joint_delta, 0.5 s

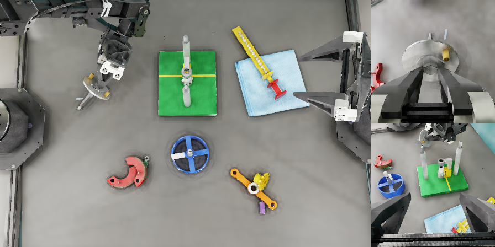R joints -12 -64 72 4 14 -5, 48 -220 227, 17 92 -36, 98 -19 -1, 62. L joints 33 32 11 -12 102 -141, 107 211 53, -62 55 -56, 74 18 -65, 17. Camera -152 -14 805, 20 2 -98, -1 -100 -3

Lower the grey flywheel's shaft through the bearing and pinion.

L500456490497547486483
